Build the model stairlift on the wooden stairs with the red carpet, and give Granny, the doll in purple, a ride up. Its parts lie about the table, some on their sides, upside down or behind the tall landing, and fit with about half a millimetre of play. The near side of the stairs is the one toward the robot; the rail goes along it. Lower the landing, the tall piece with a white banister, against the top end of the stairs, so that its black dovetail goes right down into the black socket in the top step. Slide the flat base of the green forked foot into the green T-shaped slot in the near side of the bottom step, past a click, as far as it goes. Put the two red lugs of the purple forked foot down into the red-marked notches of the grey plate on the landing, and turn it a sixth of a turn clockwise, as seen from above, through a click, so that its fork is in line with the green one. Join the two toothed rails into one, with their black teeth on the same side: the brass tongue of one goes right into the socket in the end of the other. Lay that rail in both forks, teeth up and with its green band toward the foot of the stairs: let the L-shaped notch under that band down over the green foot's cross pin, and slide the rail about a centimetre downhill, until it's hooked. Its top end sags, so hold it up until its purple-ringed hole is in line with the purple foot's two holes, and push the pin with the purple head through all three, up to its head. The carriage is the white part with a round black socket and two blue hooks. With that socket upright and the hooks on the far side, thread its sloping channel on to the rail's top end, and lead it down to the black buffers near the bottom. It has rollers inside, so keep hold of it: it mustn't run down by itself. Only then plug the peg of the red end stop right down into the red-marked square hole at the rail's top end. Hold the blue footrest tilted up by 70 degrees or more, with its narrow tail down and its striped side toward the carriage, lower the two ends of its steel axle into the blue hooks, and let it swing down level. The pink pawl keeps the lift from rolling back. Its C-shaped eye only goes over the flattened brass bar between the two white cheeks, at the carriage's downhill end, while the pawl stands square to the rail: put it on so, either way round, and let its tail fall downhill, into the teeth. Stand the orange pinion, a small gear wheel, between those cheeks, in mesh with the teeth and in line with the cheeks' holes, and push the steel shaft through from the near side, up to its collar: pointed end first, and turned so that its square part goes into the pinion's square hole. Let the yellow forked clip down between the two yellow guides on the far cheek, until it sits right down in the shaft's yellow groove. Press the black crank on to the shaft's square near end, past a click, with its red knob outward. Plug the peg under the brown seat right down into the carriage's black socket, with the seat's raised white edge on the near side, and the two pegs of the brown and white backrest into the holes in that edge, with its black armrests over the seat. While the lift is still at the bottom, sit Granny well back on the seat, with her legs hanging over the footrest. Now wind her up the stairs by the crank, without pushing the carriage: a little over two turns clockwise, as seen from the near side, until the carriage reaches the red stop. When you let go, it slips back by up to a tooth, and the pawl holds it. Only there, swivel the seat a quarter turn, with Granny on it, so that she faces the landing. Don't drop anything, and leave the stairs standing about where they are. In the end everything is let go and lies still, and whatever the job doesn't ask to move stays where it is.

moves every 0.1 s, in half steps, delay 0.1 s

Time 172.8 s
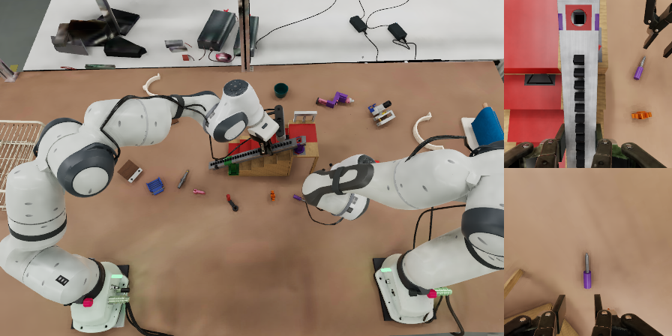C564 R548782366469594516458501409035e610634305 L515763400531595497501497400033e401658338

R468526502
R469526500
R471526501
R473520502
R475516503
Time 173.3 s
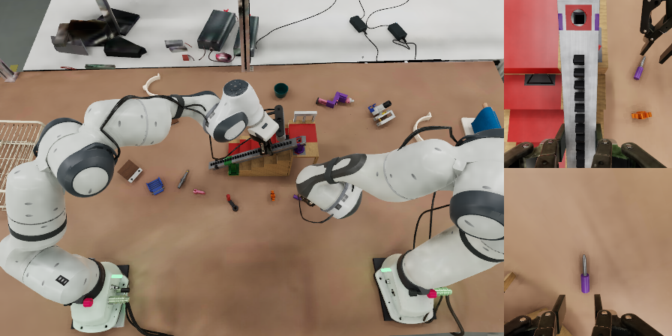C564 R547786366468594515458501409035e607636313 L515763400531595497501497400033e401658338

R477510503
R480506502
R482504503
R482504503
R485504502
